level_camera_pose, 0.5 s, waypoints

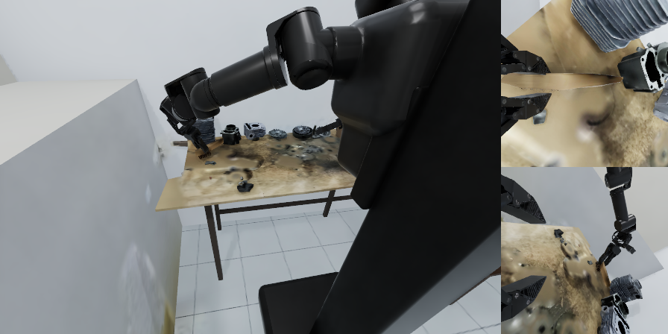R 331 369 864, -93 33 -17, 3 53 85, 84. L -256 499 913, 27 90 34, 79 -1 -62, 30. Camera 555, 0 55 83, 100 0 0
R583592466407533483503553585084 L436625478527590534579499438030

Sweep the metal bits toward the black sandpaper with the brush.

R583592466407533483503553585085 L437631477527590533578499438019
